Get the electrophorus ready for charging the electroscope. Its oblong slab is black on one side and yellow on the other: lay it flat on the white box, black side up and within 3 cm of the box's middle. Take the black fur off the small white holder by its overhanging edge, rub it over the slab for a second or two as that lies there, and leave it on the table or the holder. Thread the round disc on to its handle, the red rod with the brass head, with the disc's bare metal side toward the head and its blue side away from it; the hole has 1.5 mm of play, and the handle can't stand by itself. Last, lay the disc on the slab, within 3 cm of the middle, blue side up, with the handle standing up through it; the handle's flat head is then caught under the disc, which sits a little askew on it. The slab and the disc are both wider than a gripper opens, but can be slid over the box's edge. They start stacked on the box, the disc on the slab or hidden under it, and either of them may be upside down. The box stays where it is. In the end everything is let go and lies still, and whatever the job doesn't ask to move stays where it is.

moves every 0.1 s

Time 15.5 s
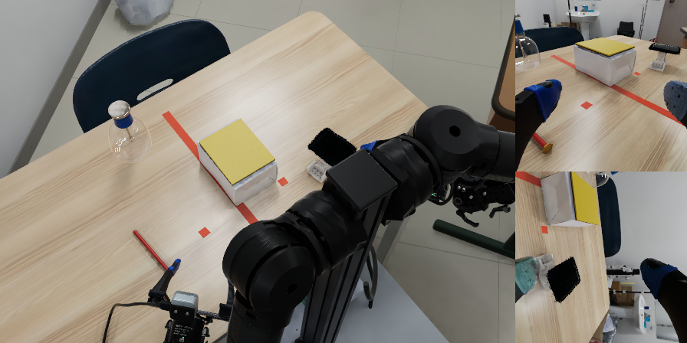C559 R549736395412528539487408537092e619677357 L475752354519491598598498480092e493714287

R488503506494506501500
R475506511488511503500
R467504512486513505500e492529489
R467504512486513505500e489532488
R467502514487514505500
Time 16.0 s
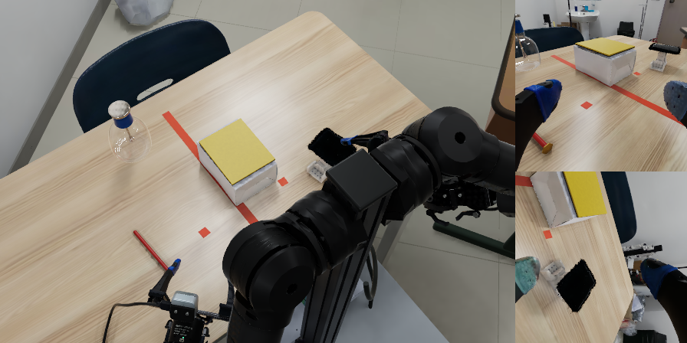C559 R539741401421536550499418557092e616688354 L475752354519491598598498480092e493714287

R466503513487513505500
R465503512486513505500
R466504512486513505500
R466503512486513505500
R466503512486514505500
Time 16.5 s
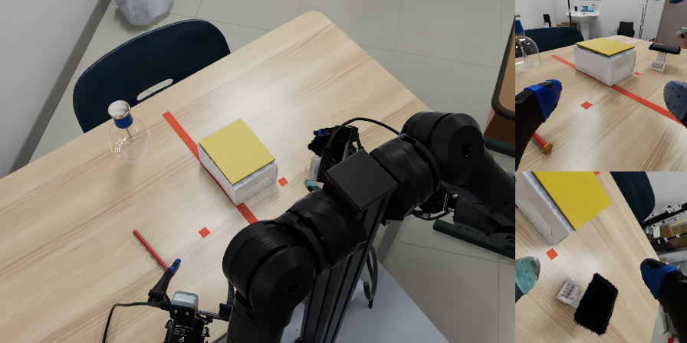C559 R524745408434546559520435573092e604706352 L475752354519491598598498480092e493714287

R466503512486514505478
R466504512486513505478
R466505512486513504488
R466505513486513504500
R466505513486513504500
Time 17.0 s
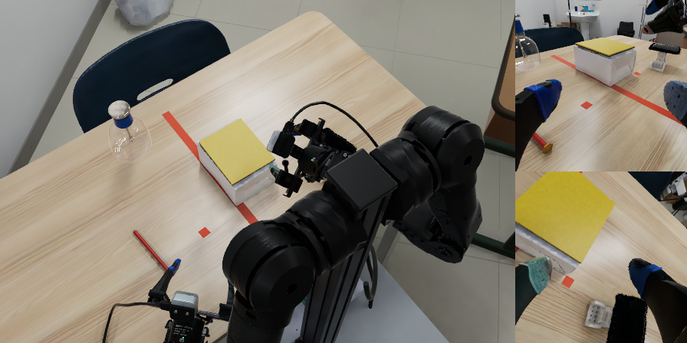C559 R509748415447559561544457579070e581720353 L475752354519491598598498480092e493714287

R468506515487513504500
R468506516486513504500e461509525
R470506517486513504500e465506531
R471505520488512503500
R472506519486513503500
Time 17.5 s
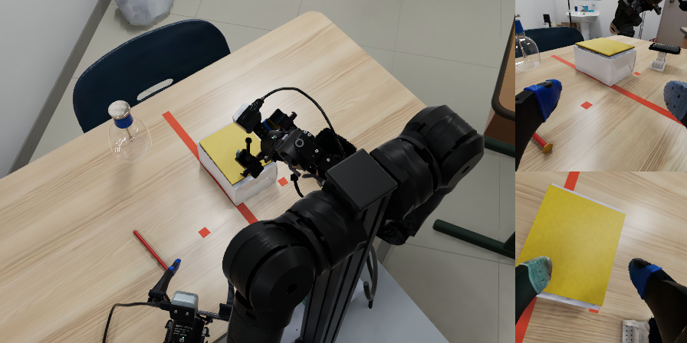C559 R494752423457571556564480574070e561723363 L475752354519491598598498480092e493714287

R475505519487513502500
R479504517489511502500e475493529
R483504513491508502500e485493529
R493502510497504499500
R493502506497503500500
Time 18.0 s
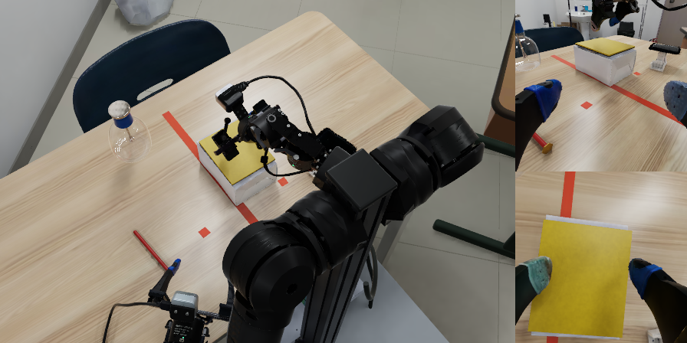C559 R486755430464578551575493565070e550720373 L475752354519491598598498480092e493714287

R491502506496504501500
R490500507496504501500e495494519
R492500506497504501500e499494521
R496500508499502499500
R495501506498502500500
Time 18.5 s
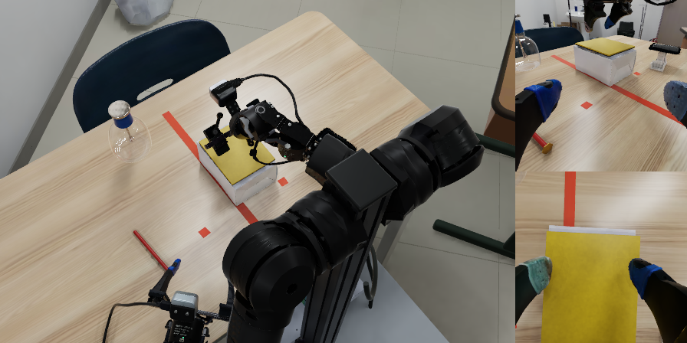C559 R483756432466581547579498561070e547718379 L475752354519491598598498480092e493714287

R494500506498503500500
R494499505498503501500e497494514
R495498503e501496513
R500498505
R501499503
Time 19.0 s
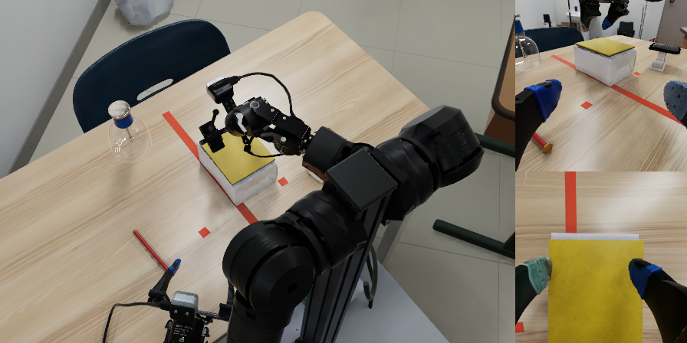C559 R481756433467582546581501558070e546716383 L475752354519491598598498480092e493714287

R500498502
R500498502
R499498501
hold
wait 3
R494507510 L503500506500500508500
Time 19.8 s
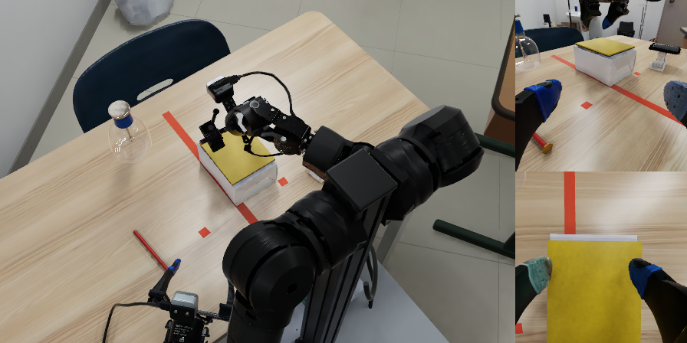C559 R481756433467582546581500558070e546716383 L475752354519491598598498480092e493714287

R488513519500501500500 L506501511500499516500
R489520518 L509500514501499518491
R490525513498502499500 L510500514501499517491
R497523505498502499500 L510500515501499518490e502499497
R500517498e496493506 L509500515500499518495e501498497
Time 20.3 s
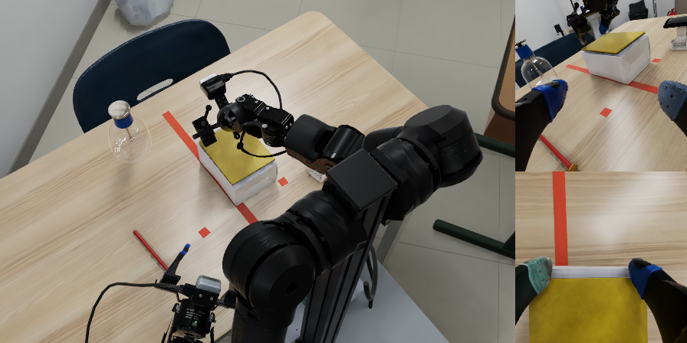C559 R476764442468581548583499556070e537709387 L478753361518497598594531484081e496715287

R501512495e502498505 L511500513500501517493
R505510495500499497500 L509500513500500518495
R507510493 L509501514500500518492
R508511489 L510500514501500518494
R510512486 L510500515501499518493
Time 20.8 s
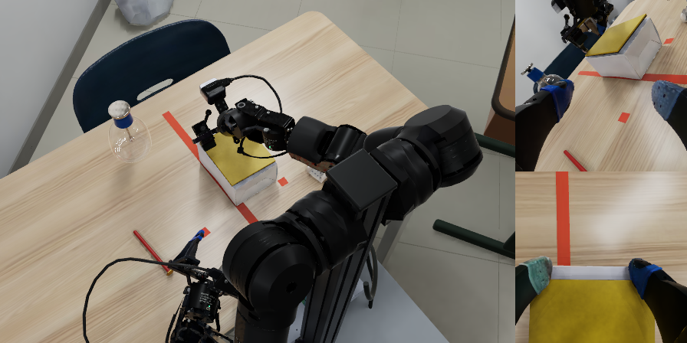C559 R476765441466580550582500557070e539710388 L481754367518504598578560484070e498715287

R512513483496500498500 L511500515501499517495
R514513481495500498500 L511500515501500517493
R515513480495500497500 L510501514500500518495
R515513480495500497500e516509498 L509501515500500518493
R514514480495500497500e516508499 L509502515501499518494
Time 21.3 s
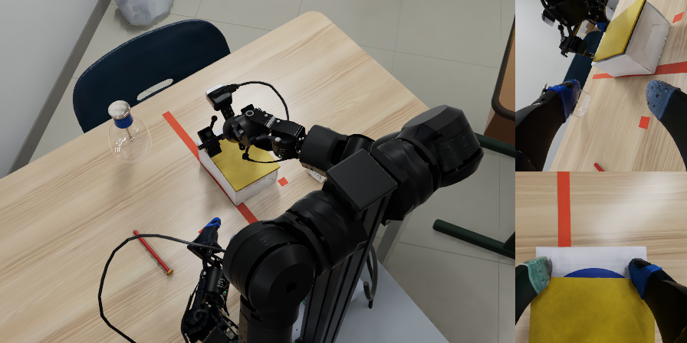C559 R479765437465579551583501556070e545714386 L486755375514510599551585484059e501716288

R514514480496499496500 L509503515501499518492
R515514479495500496500 L509503516501500517495
R509510487494500497500 L507504516502500518493
R503505496494500497500 L506505516502499518495
R502498499495501497500 L506508515500499518493
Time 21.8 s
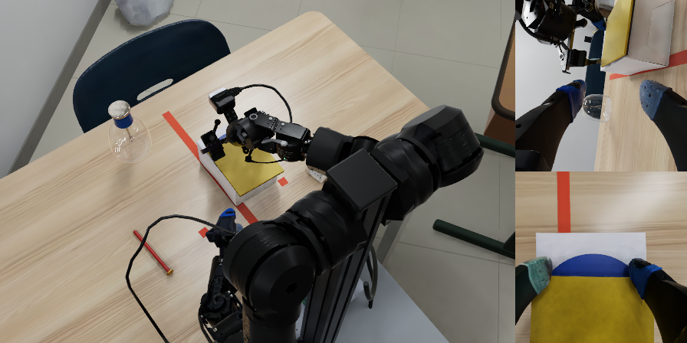C559 R481765434466580549582500557070e548716386 L488758381509512599523596486049e504718292

R501492500497501498500 L507509514500499518495
R499486501 L506509513501499515492
R498482503 L506510513501500513494
R495478506 L504509512500500507493e489504509
R494478508 L504507511500500501495e485503506
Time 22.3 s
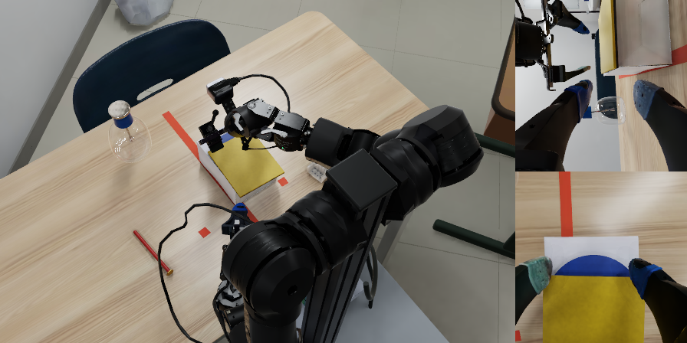C559 R480758435468583546583501556070e547714389 L492763388505513599500599487036e504721297

R494479508 L503505507
R496485506 L499505504
R498493503 L499502508
L500501510e486501506
L500499511e483501506
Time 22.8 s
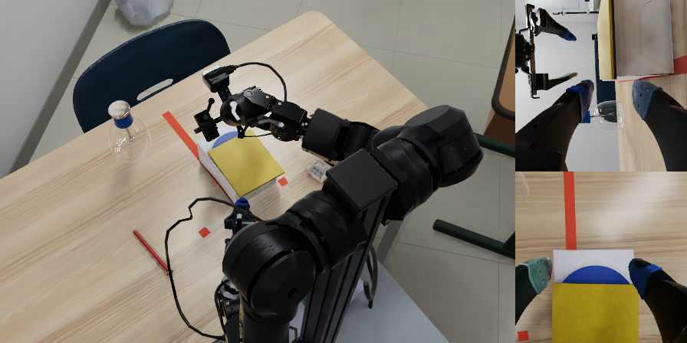C559 R479753437467582547583501556070e546712391 L493764391504513599500599487035e501722300

L500501508
L496502507
L498501508
L500501508e489500506
L501500506e487499504
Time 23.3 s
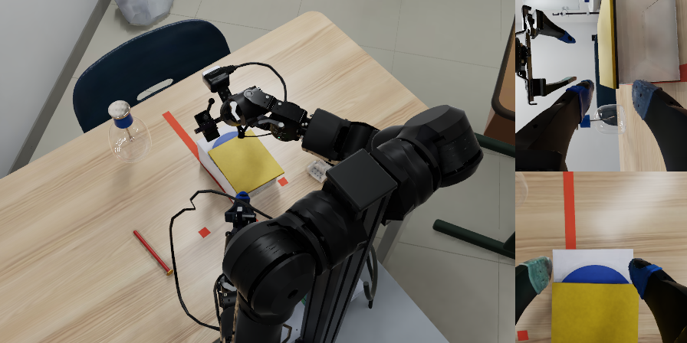C559 R479753437467582547583501556070e546712391 L494764395505513599500599487035e497722302

L500500502
L496501499
L497501500
L498501500
hold
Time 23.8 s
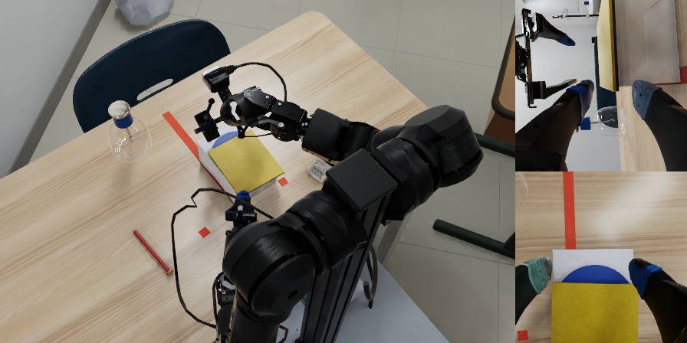C559 R479753437467582547583501556070e546712391 L493764396505513599499599487035e495722303

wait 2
L497500505
L496500510
L498499516
L502499520
L504499515501500500466e494501513
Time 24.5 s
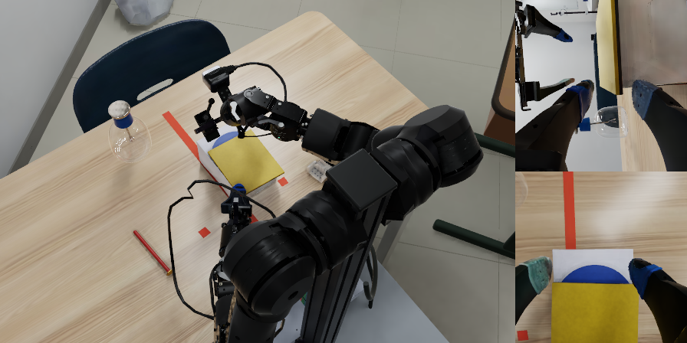C559 R479753437467582547583501556070e546712391 L491764401504514599499599486028e494723307

L504499507501501500466e494500506
L503500502500502500480
L499501500499500500494
L500502499499500500494
L500502499499500500494
L500490499
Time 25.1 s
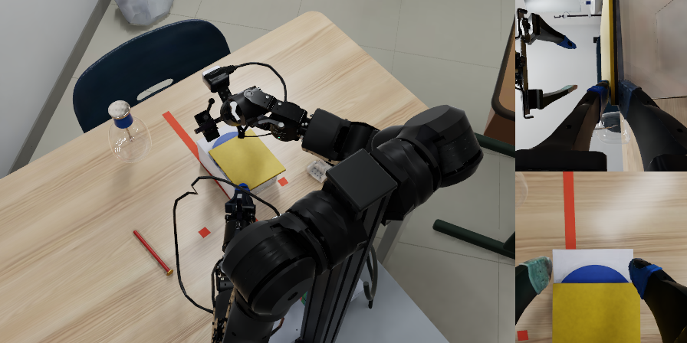C559 R479753437467582547583501556070e546712391 L493763402505513599499599487007e492723308

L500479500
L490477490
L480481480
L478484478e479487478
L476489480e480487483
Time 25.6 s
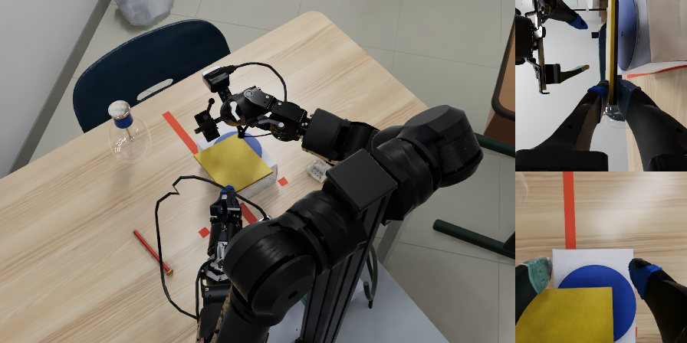C559 R479753437467582547583501556070e546712391 L485756396504515599500599485006e487719299

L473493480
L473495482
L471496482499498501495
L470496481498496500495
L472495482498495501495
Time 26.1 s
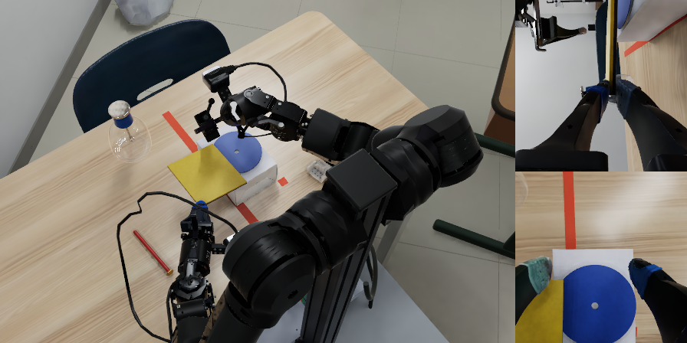C559 R479753437467582547583501556070e546712391 L472755387502517598500598483006e481714294

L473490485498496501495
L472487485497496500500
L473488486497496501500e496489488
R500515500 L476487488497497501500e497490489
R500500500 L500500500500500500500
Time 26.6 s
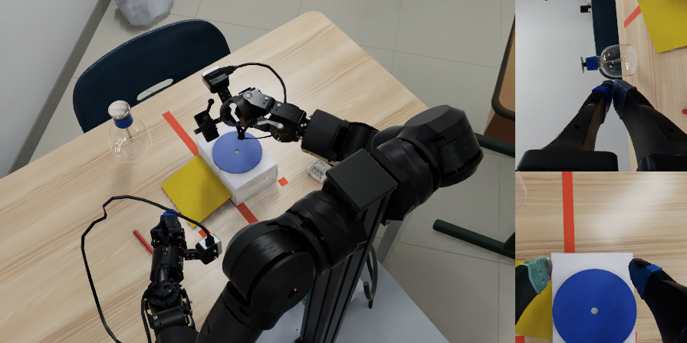C559 R479754437468582547583500556070e545712391 L457750381493523597500597477000e478708288

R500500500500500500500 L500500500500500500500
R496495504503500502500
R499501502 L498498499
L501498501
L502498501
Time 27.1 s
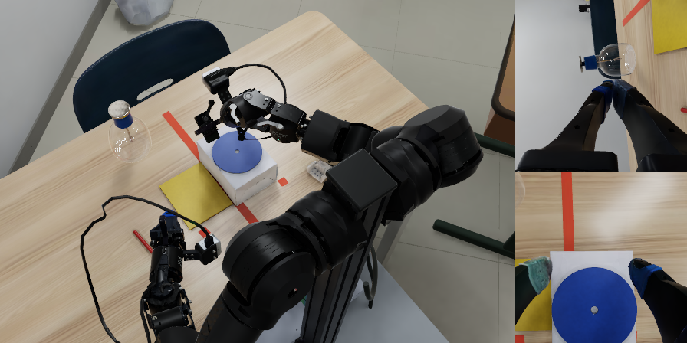C559 R479754438468581548583500556070e545712391 L457751380493524597501597476000e478708289

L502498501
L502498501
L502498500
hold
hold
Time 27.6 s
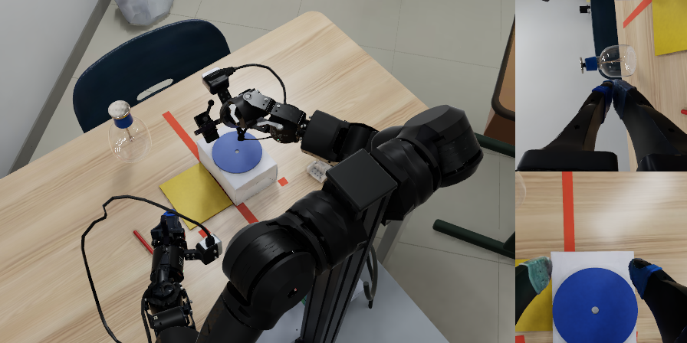C559 R478754438467581548583500556070e545712390 L458751380494523597501597477000e478708288

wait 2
R501514500499500500500 L500502503498497496514
R501529500 L499505505496494491510
R504537498497500498500 L500504506496493490506
R505530496497500498500 L501504508496492489508
R503519497 L501505510495490486509
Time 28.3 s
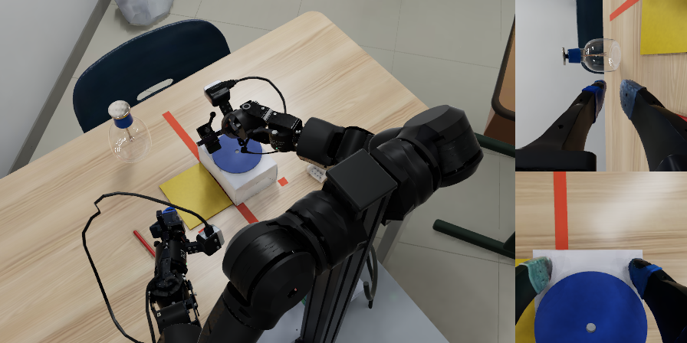C559 R479765438468582548583500556070e543712389 L457754382487534593520593469016e479709289

R503512497 L501505511495489485514
R503510494 L501503512496489486510
R506510491 L501504512496490485515
R508512488 L501505512495490485510
R511511484496500499500 L500504512495489486515
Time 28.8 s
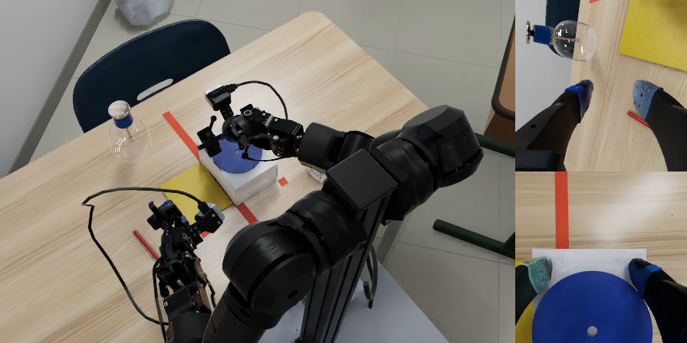C559 R479766437465579550582500557070e544714387 L457759386480549585550579465039e481713293

R514511481495500498500e516508498 L502504512496489486510
R516512479495500497500e517508497 L502505512496489485515
R516512479496500497500 L502506511495489485510
R516512478495500497500 L501505511495489485510
R517512478495500497500 L501506510495490485505
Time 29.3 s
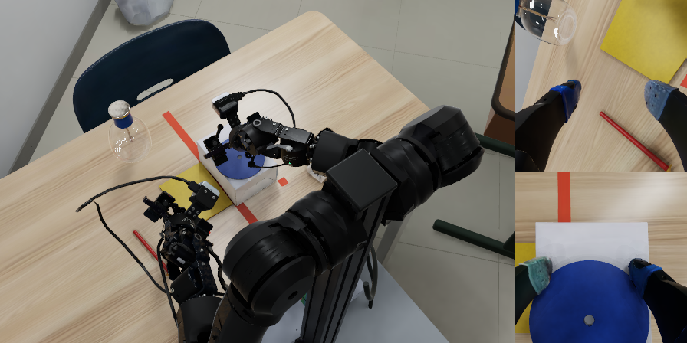C559 R482766432465579550582501557070e551717385 L458762389480563575575559470058e485718300

R517512478495500497500 L500508510495489485500
R517512478495500497500 L501509509494489485500
R516512478495500497500 L502509509495489485500
R516512479496500497500 L502509509495489485500
R510507488496500496500 L502510508494490484500e496502520
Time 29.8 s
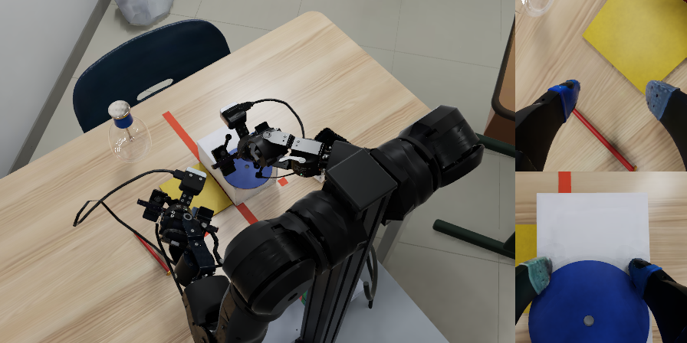C559 R486766426465579550582501557070e556719382 L458768392485576563593533482059e488722310

R503502498495500496500e495500497 L502509509495490484500e492500519
R501495501496500497500e494500498 L500508508494490486500
R500490502497502499500 L500509507494490487500
R500491502 L502504508497494491500
R499489504 L502504506497495492500
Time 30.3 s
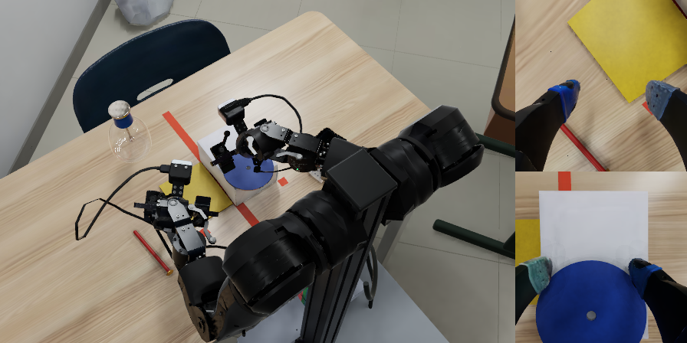C559 R487764425468583546582501557070e555719382 L458772394492584554599513494059e487722318

R501490502 L502505505497495492500e492497509
R501490503 L502505505497495493500e490496508
R501492503e499501496 L500504503497497495500
R501495502e498502494 L498505502498498497500
R499498499 L499507503
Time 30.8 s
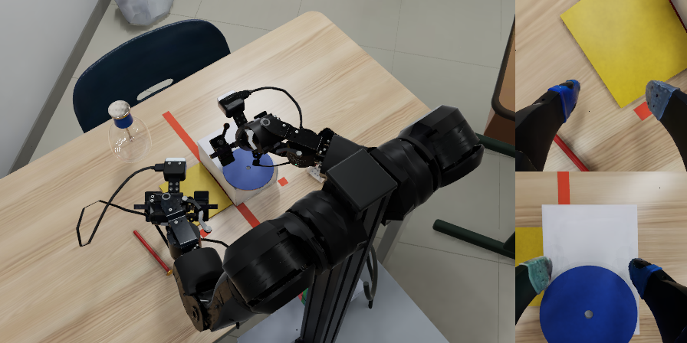C559 R487760427468582547583500556070e554719382 L459774395498587550600501502059e484721322

R501502497 L501507504
R501501499 L501505503
L502502503
hold
hold
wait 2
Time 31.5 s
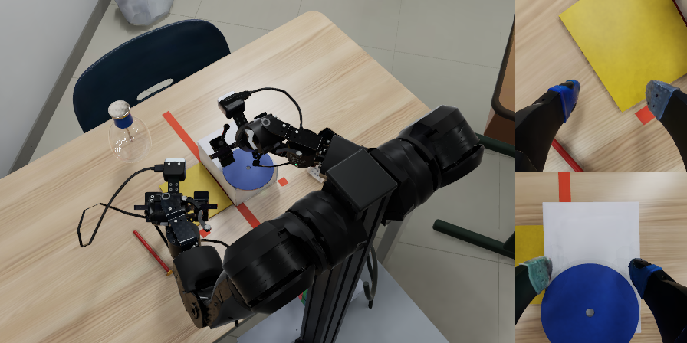C559 R487760427468582547583500556070e554719382 L459776396498587550600501502059e484721323

hold
hold
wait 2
R504499497506494499494
R509498495511488497494
R512499493513485495491
